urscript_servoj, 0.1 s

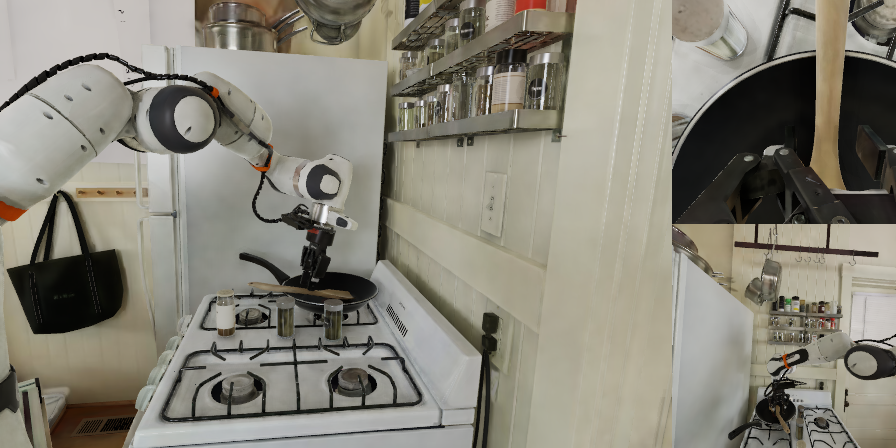R joints 11 48 0 -71 6 105 24, 671 160 89, -25 5 -97, 27 96 -2, 48. Camera 76 -650 438, 64 75 -18, 77 -64 3
servoj([0.2005, 0.8333, -0.0010, -1.2375, 0.0993, 1.8323, 0.4242])
rq_move(115)

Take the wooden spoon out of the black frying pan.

servoj([0.2015, 0.8101, 0.0054, -1.3302, 0.1056, 1.9206, 0.4094])
rq_move(114)
